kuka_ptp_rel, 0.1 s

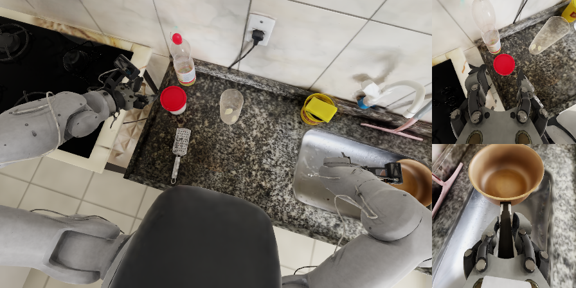R joints -140 68 86 -97 143 21 -54, 420 -555 88, 20 -83 -52, -97 -24 0, 27. L joints 89 49 -71 -123 -29 -11 8, 451 314 260, 71 -34 -62, -43 -90 0, 59. Camera 187 -3 943, 22 7 -97, 29 -96 0

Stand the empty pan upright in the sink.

R: PTP_REL {A1 -3.13, A2 -0.36, A3 0.49, A4 2.30, A5 0.05, A6 -1.13, A7 -0.04}
R: GRIP(0.0)
L: GRIP(60.2)
